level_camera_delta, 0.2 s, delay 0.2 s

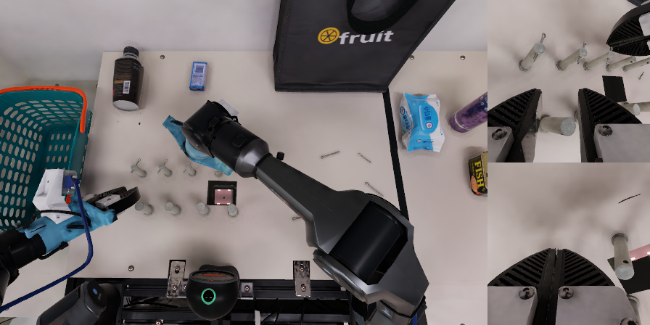R -115 628 209, -25 96 15, 78 29 -55, 0. L -252 605 115, 51 65 56, 83 -53 -14, 32. Camera 691, -1 96 29, 100 1 0

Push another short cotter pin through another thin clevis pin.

R503498500500499499500 L500500500500500500501
